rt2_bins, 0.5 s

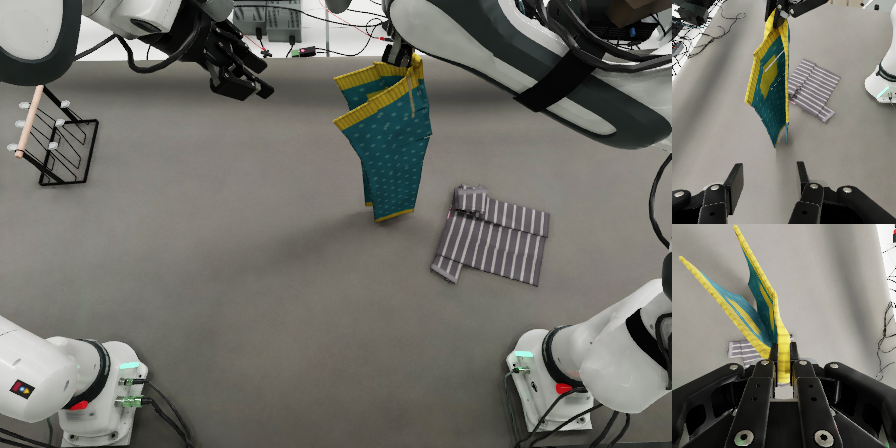R 411 -132 575, 21 -13 -97, 87 -43 25, 12. L 364 86 584, 12 -59 -80, -97 -22 1, 48. Camera -66 -7 1043, 39 -2 -92, -3 -100 1

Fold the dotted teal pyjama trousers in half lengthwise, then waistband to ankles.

0 128 128 128 127 128 128 254 128 128 128 128 128 128 118
